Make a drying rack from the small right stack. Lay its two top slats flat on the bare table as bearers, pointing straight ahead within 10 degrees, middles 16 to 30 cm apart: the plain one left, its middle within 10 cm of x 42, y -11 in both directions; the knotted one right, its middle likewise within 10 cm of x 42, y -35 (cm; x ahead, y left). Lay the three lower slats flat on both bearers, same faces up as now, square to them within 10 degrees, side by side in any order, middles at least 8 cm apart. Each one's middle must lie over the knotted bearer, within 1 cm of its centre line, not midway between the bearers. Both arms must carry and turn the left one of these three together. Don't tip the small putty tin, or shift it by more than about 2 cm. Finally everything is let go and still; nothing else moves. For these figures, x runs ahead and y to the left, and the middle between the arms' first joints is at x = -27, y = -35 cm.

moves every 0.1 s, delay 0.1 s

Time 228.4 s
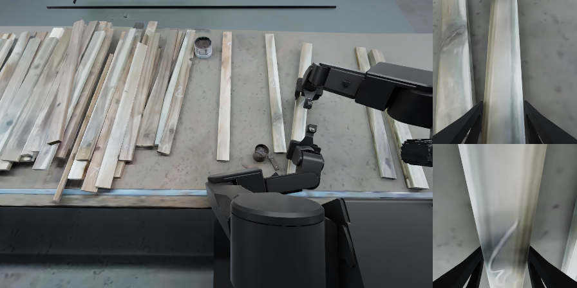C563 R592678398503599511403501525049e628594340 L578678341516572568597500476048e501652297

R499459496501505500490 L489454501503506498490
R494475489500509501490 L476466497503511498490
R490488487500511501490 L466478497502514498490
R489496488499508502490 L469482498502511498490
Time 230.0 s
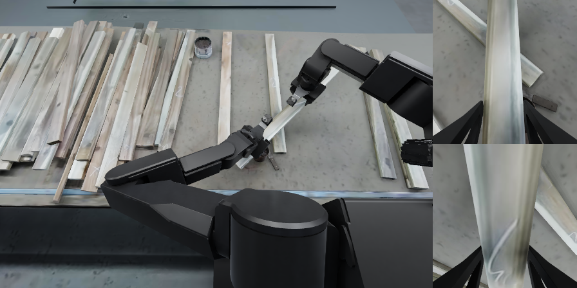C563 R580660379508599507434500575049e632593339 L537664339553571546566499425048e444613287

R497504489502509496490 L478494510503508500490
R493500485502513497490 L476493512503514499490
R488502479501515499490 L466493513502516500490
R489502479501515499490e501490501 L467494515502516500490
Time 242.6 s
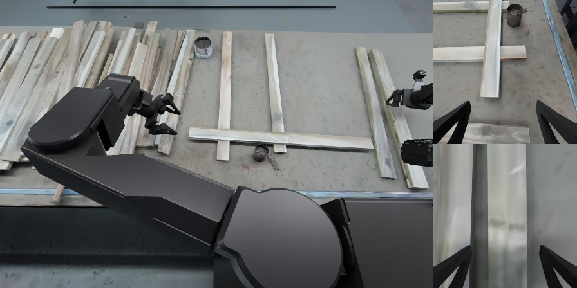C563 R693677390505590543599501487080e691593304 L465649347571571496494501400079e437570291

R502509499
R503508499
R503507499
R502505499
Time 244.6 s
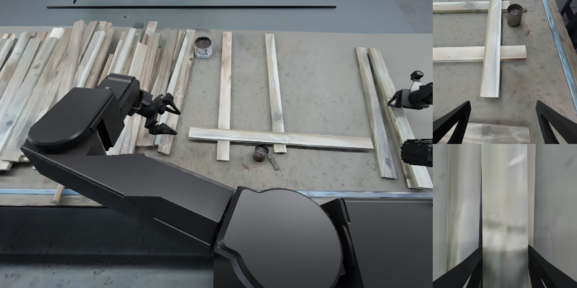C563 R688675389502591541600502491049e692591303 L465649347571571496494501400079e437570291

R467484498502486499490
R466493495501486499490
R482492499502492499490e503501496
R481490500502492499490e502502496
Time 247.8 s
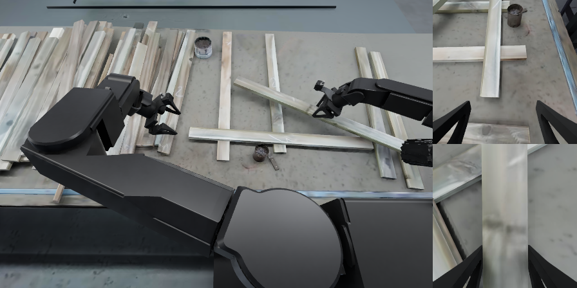C563 R597671375462591517547503588049e672598321 L465649347571571496494501400079e437570291

R471493502502490501490
R462495502502488500490
R471494503503492500490
R474492505503492500490
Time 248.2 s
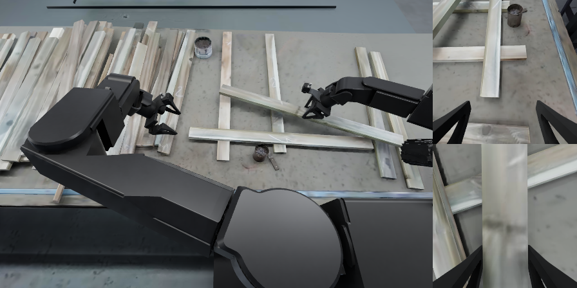C563 R586671373459591511534504594049e665600326 L465649347571571496494501400079e437570291

R473493503503489500490
R464493505503488499490
R472492504503492500490
R474494505503492500490e478501509
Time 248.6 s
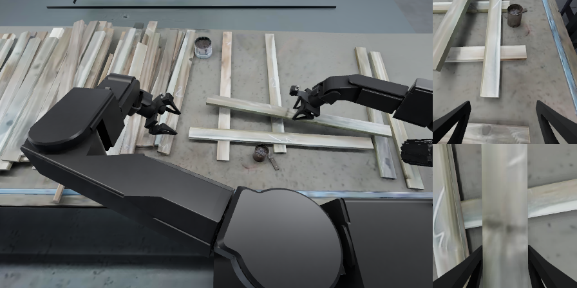C563 R574671372458591506521503598049e656600330 L465649347571571496494501400079e437570291

R475497504503489500490
R469498506502490501490
R475505504502494501490
R489510507
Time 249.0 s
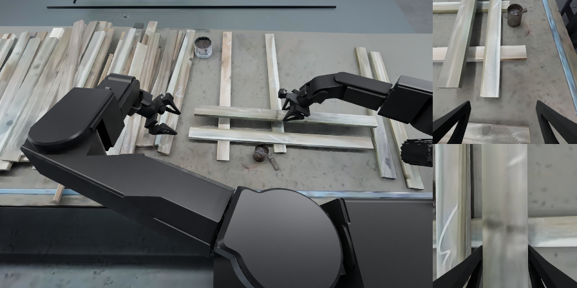C563 R564672370456590500506503600049e648601333 L465649347571571496494501400079e437570291

R501514507
R503511506
R499509502
R496506502
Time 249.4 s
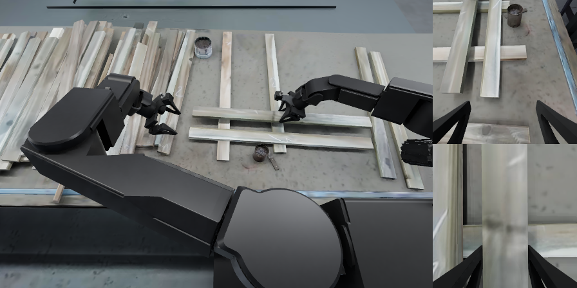C563 R564676372457590501507502600049e644603334 L465649347571571496494501400079e437570291

R496505502
R497505504
R498506503
R498506503
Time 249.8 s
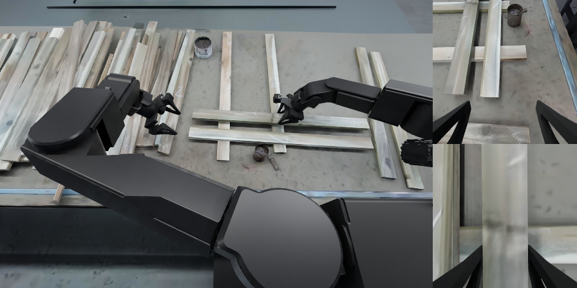C563 R563679372457590501507502600049e643604334 L465649347571571496494501400079e437570291

R497504502
R497501502
R497499502
R497499502
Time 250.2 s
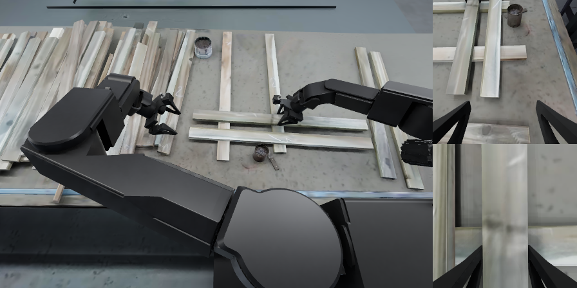C563 R564681372457590501507502600049e642605334 L465649347571571496494501400079e437570291

R497498502
R497499501
R497499501
hold
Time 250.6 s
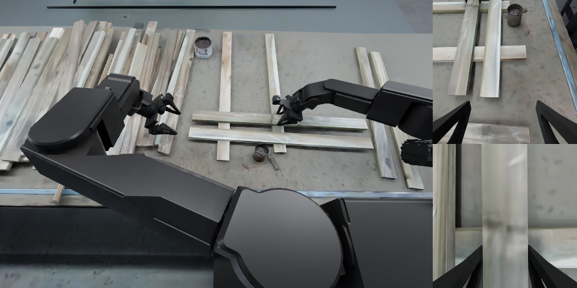C563 R563681372457590502506501600049e642605334 L465649347571571496494501400079e437570291

hold
R502500501
R502500501
R502500501
hold
hold
R502500501
R502500501
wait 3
R502496501
R502492501
R502492503
R503493505
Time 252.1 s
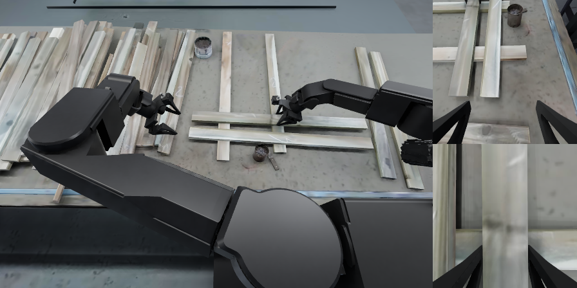C563 R563681372458591502505501600049e641605334 L465649347571571496494501400080e437570291

R503496505
R503500504
R503502503
R503502502
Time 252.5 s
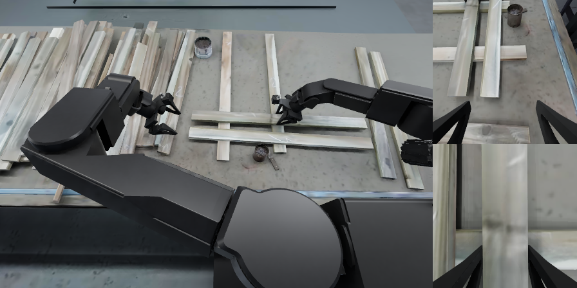C563 R562680372457590502505501600049e641604334 L465649347571571496494501400080e437570291

R502501501
hold
hold
R501500499499501500533
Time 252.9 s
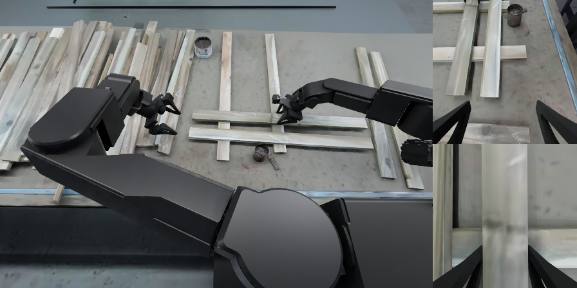C563 R563681373457590502506500600049e641604334 L465649347571571496494501400080e437570291

R501500499499501500533
R501500499500500500529
R501501500500500500509
hold
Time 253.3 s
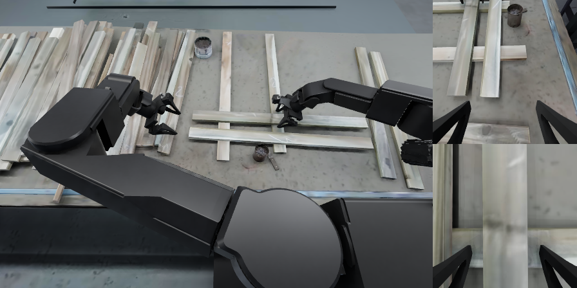C563 R563681373457590502506500600079e642604334 L465649347571571496494501400080e437570291

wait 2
R501491500
R501482500
R499468497
R498459495
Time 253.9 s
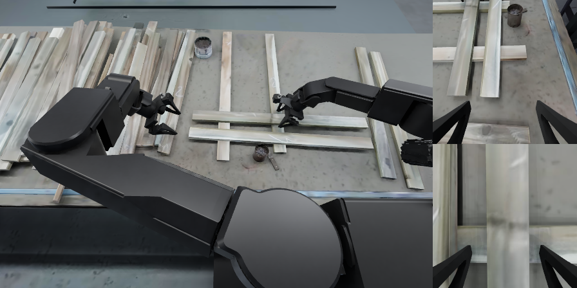C563 R564678372458591501507502600080e643603334 L465649347571571496494501400080e437570291

R495470480
R493484468
R493494462
R492499462498498502500e512517490
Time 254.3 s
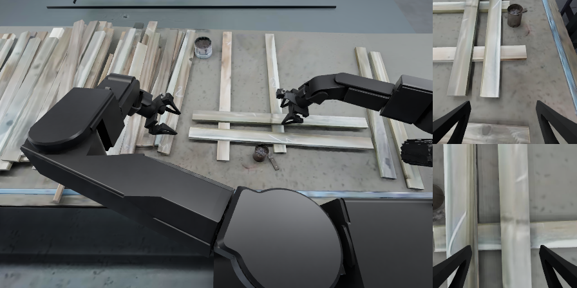C563 R563668368459591505508499600080e649600333 L465649347571571496494501400080e437570291

R494499468e510516490
R495499473
R497499479
R498499484
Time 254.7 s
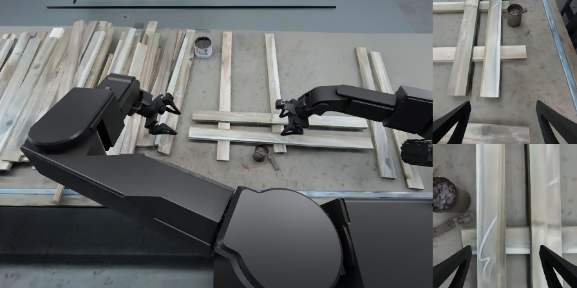C563 R561667355457590502507501600080e653605330 L465649347571571496494501400080e437570291

R499500489
R500504494
R502507497
R502510496
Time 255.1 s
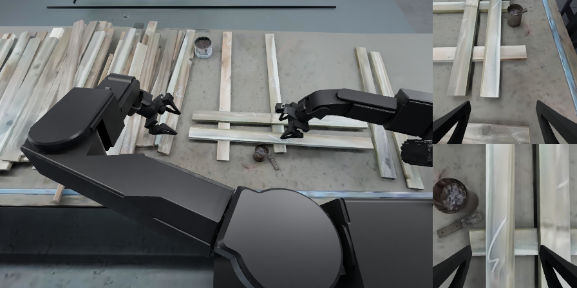C563 R560668352457590502506501600080e653606329 L465649347571571496494501400080e437570291

R502510496
R502510497
R502511497
R502509497
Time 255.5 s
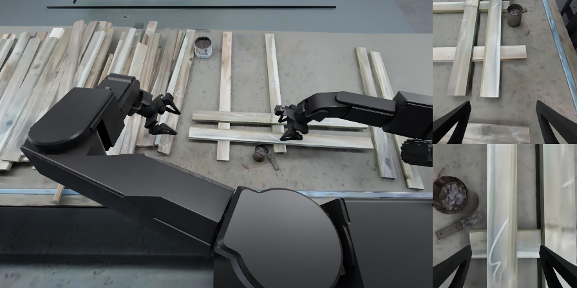C563 R560670351456590502506500600080e653608329 L465649347571571496494501400080e437570291

R502506497
R502504499
R502504499
R502504499
R502504499
R502504499
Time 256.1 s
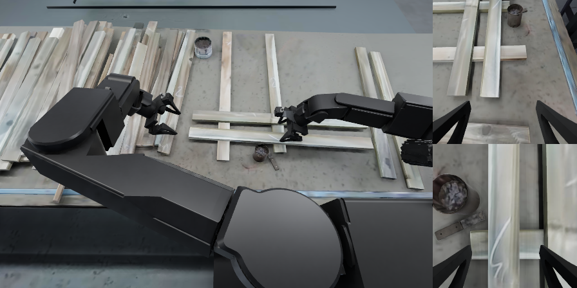C563 R560671351456590502506501600080e653608329 L465649347571571496494501400080e437570291

R501503499
R501502500
hold
hold
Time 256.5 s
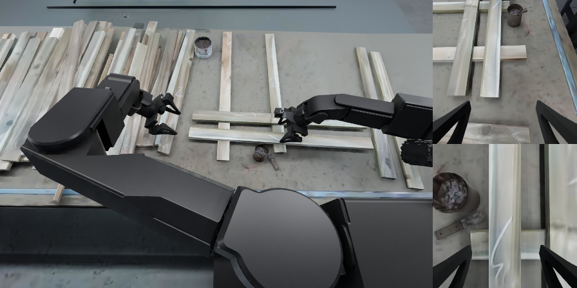C563 R560671350457590502506501600080e653609328 L465649347571571496494501400080e437570291

R501508500
R501514500
R501517498
R499510498
R497507498
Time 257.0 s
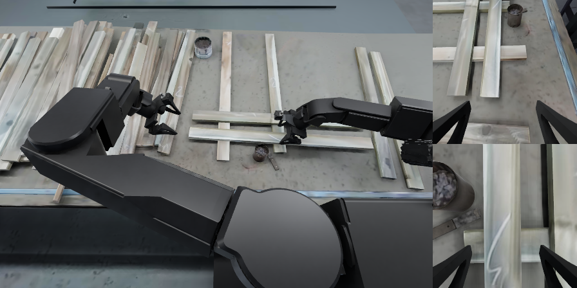C563 R561676351457590503508500600080e653610328 L465649347571571496494501400080e437570291

R496505499
R496507498
R495507498
R495507498
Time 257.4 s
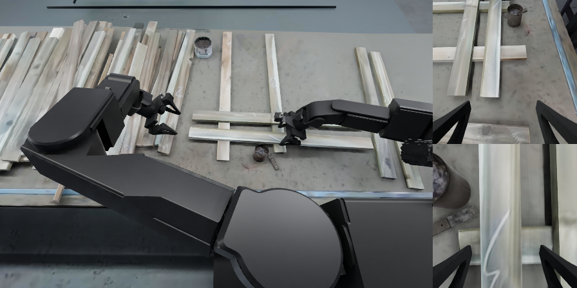C563 R562679351457590503508500600080e653612327 L465649347571571496494501400080e437570291

R494507498
R493503497
R492500496
R491497496
